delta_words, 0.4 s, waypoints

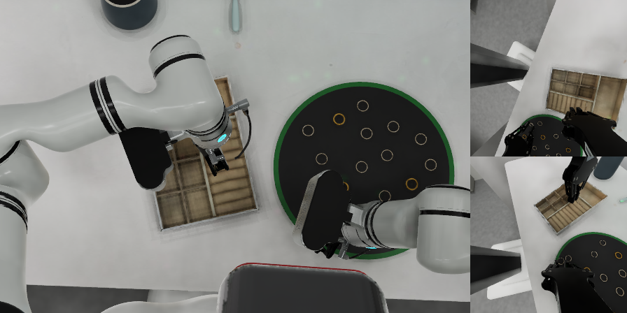R 124 1026 99, -29 95 8, 37 3 93, 18. L -28 980 201, 15 99 -6, -39 11 92, 10. Camera 1067, 0 98 20, 100 0 0

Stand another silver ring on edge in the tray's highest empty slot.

R left 40 up 5 near 14 tipaway 5 cw 1 tipleft 11 close 4 L right 19 near 55 tipnear 10 ccw 10 tipright 8 close 1
